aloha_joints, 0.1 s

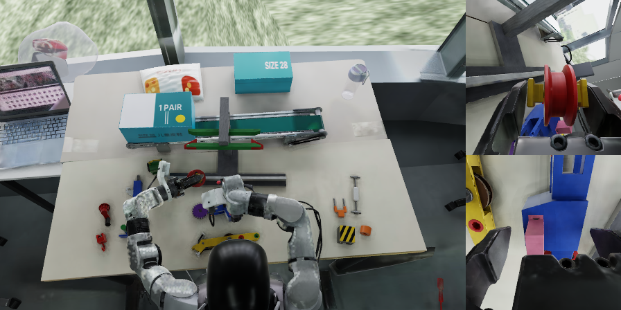R joints -97 -17 77 16 15 64 71, 287 11 59, -2 -1 -100, 99 15 -2, 81. L joints -50 47 -4 37 -71 67 -39, 371 121 112, 47 -85 -23, -31 -40 86, 50. Camera -30 8 1063, 45 0 -90, -3 -100 -2
[-0.881, 0.821, -0.071, 0.638, -1.235, 1.161, -0.686, 0.60, -1.700, -0.305, 1.337, 0.279, 0.268, 1.109, 1.242, 0.99]

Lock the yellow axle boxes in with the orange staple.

[-0.881, 0.821, -0.071, 0.638, -1.235, 1.161, -0.686, 0.08, -1.680, -0.271, 1.354, 0.326, 0.253, 1.101, 1.209, 1.00]
